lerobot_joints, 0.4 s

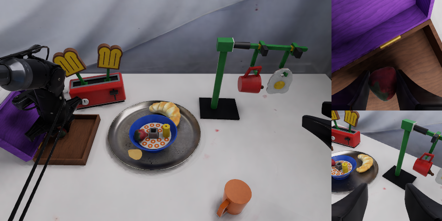R joints -25 53 -24 81 57 -111, 265 -249 247, 82 47 -32, 53 -84 10, 41. L joints -10 125 -87 16 52 -74, 442 299 23, 13 22 -97, 85 -52 -1, 28. Camera 17 -5 497, 73 0 -68, -1 -100 -1
{"right_j1.pos": -24.9, "right_j2.pos": 52.9, "right_j3.pos": -24.3, "right_j4.pos": 80.9, "right_j5.pos": 57.2, "right_j6.pos": -110.7, "right_grip.pos": 41, "left_j1.pos": -9.5, "left_j2.pos": 125.2, "left_j3.pos": -86.8, "left_j4.pos": 16.0, "left_j5.pos": 51.9, "left_j6.pos": -73.9, "left_grip.pos": 28}

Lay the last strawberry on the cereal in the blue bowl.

{"right_j1.pos": -24.9, "right_j2.pos": 52.9, "right_j3.pos": -24.3, "right_j4.pos": 80.9, "right_j5.pos": 57.2, "right_j6.pos": -110.7, "right_grip.pos": 43, "left_j1.pos": -11.2, "left_j2.pos": 122.0, "left_j3.pos": -91.0, "left_j4.pos": 14.4, "left_j5.pos": 57.8, "left_j6.pos": -69.7, "left_grip.pos": 23}
